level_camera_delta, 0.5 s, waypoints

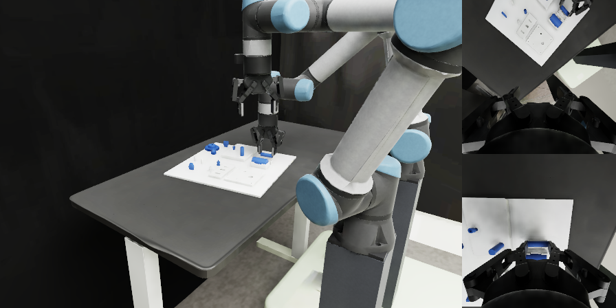R 140 474 1243, 1 100 0, 89 -1 -45, 45. L 74 239 931, 3 100 -3, 98 -2 22, 85. Camera 527, 0 37 93, 100 0 0

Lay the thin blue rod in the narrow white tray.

R495503494500499500460 L500500500
